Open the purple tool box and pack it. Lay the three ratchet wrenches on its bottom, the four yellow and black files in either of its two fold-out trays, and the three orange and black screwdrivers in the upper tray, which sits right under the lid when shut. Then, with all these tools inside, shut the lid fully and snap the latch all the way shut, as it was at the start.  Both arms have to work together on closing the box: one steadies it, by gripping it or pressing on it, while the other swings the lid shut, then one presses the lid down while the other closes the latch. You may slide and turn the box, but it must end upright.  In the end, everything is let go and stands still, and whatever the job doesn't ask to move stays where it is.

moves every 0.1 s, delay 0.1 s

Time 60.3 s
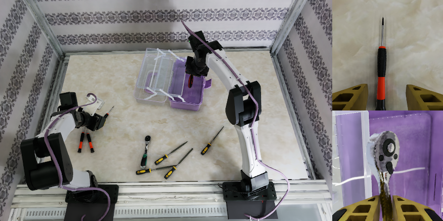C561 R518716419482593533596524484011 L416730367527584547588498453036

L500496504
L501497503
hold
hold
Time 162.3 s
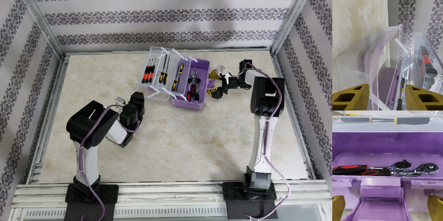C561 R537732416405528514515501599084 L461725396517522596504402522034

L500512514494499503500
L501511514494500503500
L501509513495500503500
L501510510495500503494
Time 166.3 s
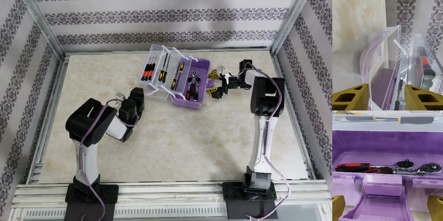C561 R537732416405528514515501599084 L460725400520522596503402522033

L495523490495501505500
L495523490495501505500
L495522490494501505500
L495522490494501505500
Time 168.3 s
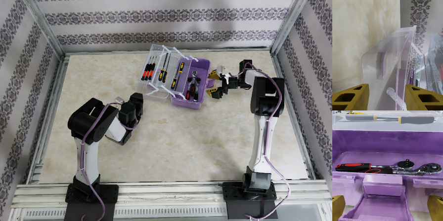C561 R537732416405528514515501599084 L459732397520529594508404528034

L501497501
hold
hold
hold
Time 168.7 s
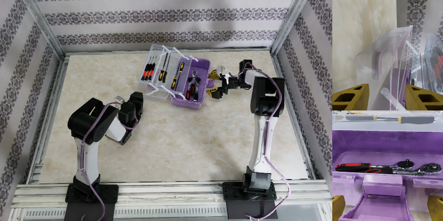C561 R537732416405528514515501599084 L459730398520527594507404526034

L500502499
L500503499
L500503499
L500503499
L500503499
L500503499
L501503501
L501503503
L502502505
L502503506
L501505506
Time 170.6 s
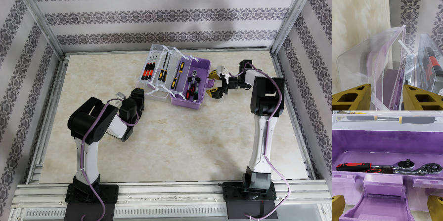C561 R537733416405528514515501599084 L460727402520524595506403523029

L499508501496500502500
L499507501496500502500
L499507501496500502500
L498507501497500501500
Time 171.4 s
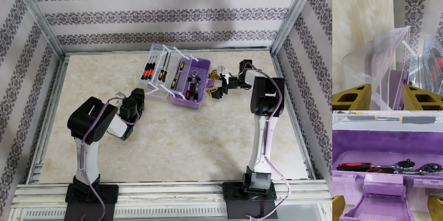C561 R537733416405528514515501599084 L460729402520527594507404526029

hold
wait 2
L500498500500500500493
L500496500500500500493
L500496501500500500486
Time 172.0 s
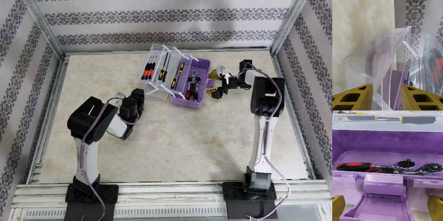C561 R537733416405528514515501599084 L460729402520528594507404527025

L501495501500500500490
L501494502501500500489
L501492503502500499492
L501491503503500499493
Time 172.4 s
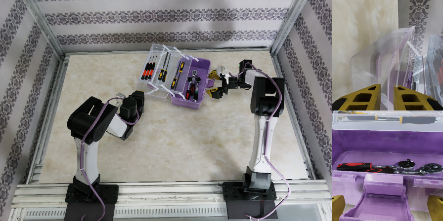C561 R537733416405528514515501599084 L460730402520530593508405529008

L502493502502500499495
L502494501
L502495501
L502495501
L502495501
L502495501
L502495501
L502495501
L502495501
L502496501
L501495502
L501495502
L501496502
L501496501
L501496502
L501496502
L501496501
L501496501
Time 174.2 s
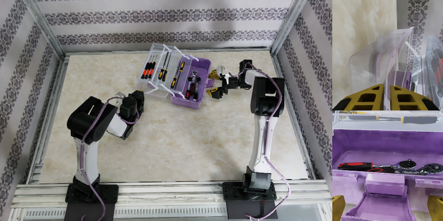C561 R537733416405528514515501599084 L460730402519529594508404528004

L500496501
L500497501
L500496501
L501497500
L501497501
L500497501
L500497501
L500497501
L501497500
R497500500500504500500 L499496501502501501497
R495500501500508500500 L498496501503503503497
R495496503501509500500 L498492501506503505497
R497485515506510498500 L499489500508503507497
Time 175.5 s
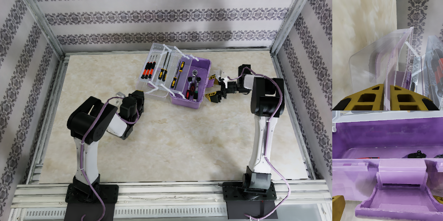C561 R535738411405528515518511598084 L460730403519529594509404528004

R501478522510508497500 L500486500511503510497
R502479520509506497500 L500484499512503511498
R501483516508504497500 L501483498513503512498
R500485512507502498500 L500483497514503512498
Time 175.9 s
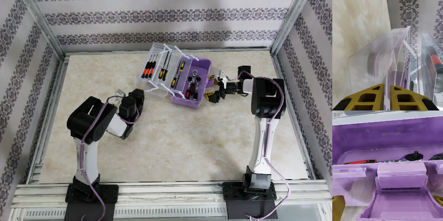C561 R535736414406528520524509597084 L459727404519524595517404521003

R500486510507502498500 L500482497515503512498
R500486510507501497500 L501482496516503512498
R499487508506501498500 L502482494516503512498
R499490506504501498500 L503482493517504512498
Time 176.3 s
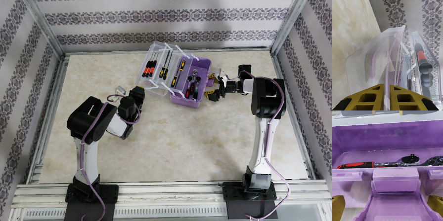C561 R535734415407528523525505597084 L460721404519516597531405509003

R499494504503500499500 L504483492517504512498
R499498502 L506483492517505512498
L508482491515505514498
L510481490514505516498
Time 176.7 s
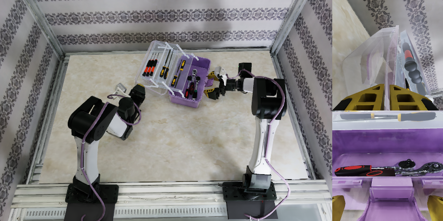C561 R535733416407529524526502597084 L460717405521507598543410497003

L512480489512504519498
L514478489511503522498
L517478488510503525498
R499500501 L519478488508502527498
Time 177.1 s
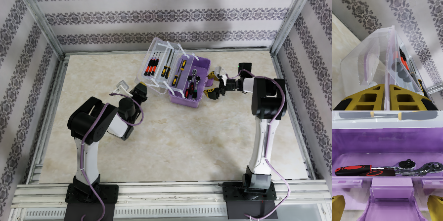C561 R535733416407529524526502597084 L463712404522502598556418489003

L521479489508502528499
L523480489507502529499
L525482490507502530499
L527484490507502530499
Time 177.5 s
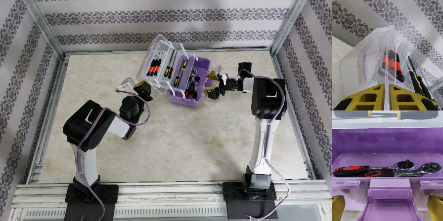C561 R535732417407529524525502597084 L468705402522500597575436483002

R499502500 L528487490507502531499
R499502500 L529489490507502531499
R499502500 L530492490506502531499
R498502499 L531494490506502531499
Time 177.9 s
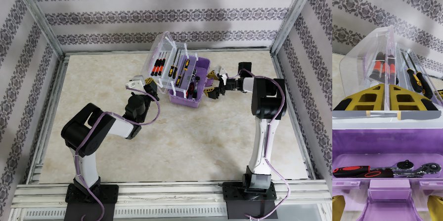C561 R535732417407529524526502597084 L475700400523499597589460479002

R498502499 L531497489506502532499
R498502499 L531499489505501532499
R498502499 L531502489505501532499
R498502499 L532505489505501533499
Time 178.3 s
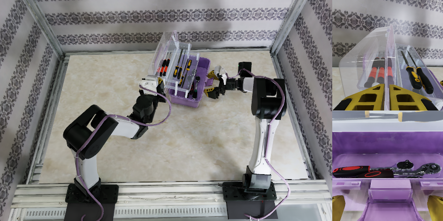C561 R535732417407529524526501597084 L484696398523499597597491477002

R498502499 L531508489505501533499
R498502499 L531511490506501533499
R499502499 L531515491506501533499
R500502500 L531518492506501533499
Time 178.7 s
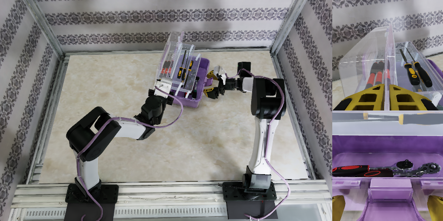C561 R534732417407529524525501597084 L491695395524500597596516477002

R500502500 L530521492506500533499
R500502500 L530523492506500533499
R500503499 L528526492506500534499
R500503499 L527529493506500534499
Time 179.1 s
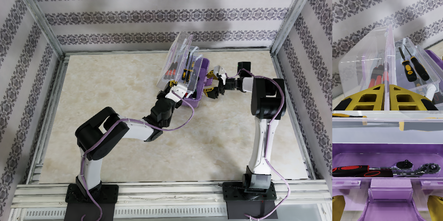C561 R534732417407529524525501597084 L500697393524500597588543478002

R500503499 L525531493506500534499
R500503499 L523534493506500534499
R499503498 L521536493506500534499
R499503498 L519538494506500534499
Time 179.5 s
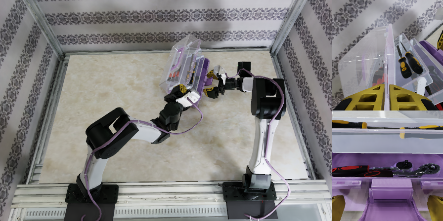C561 R534732417407528524525501597084 L508702392525500597570569482002

R499503498 L517540494506500535499
R499503498 L516541495506499535499
R499503499 L514542495506499535499
R500503499 L512543495506499535499
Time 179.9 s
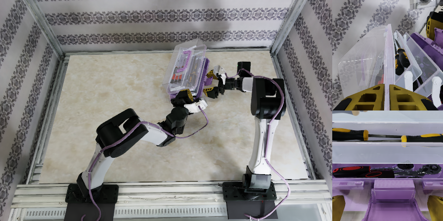C561 R534732417407528524525501597084 L513708391526501597551585485002

R500503499 L508543495505499535499
R500503499 L506543496505499534499
R500503499 L503540497504499530499
R500503499 L501537497503498527499
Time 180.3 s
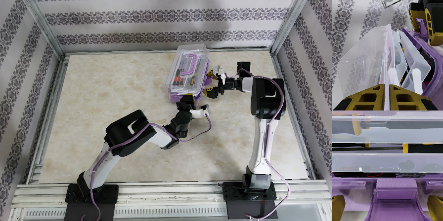C561 R534732417407528524525501597084 L517715390526502596528595490002

L499532497501498521514
L497529498500498516511
R514500497499501498500 L495526493499498512507
R528499496499501496500 L494527488498498510500
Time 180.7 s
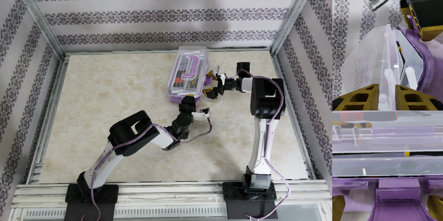C561 R533732417407529523525502597084 L518718390526502597515599494013

R540498493498500494500 L491522477496498510500
R549494495499501492500 L488518467494499510500
R542493497498501486500 L488505471488500513500
R528497493495500480500 L489489483483499515500
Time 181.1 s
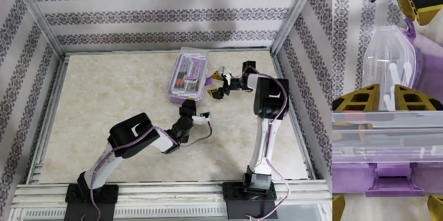C561 R544732417409534524526501597084 L518716383528504596513599492013

R514501492492499475500 L489484496478498517494
R508500493492499472500 L489495499473499522494
R507496495492499470500 L491515506469500526500
R508492496493499470500 L489532511465501530500
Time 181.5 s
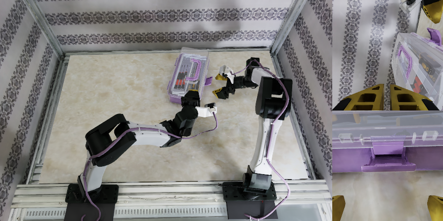C561 R546735415417551520525503597084 L520695383528511595516597484003

R511486498495500471500 L486550518465501531496
R514485498496501473500 L484559517467501530500
R515483497497501476500 L484566513469502528500
R514480498498501482500 L486575504474502526500
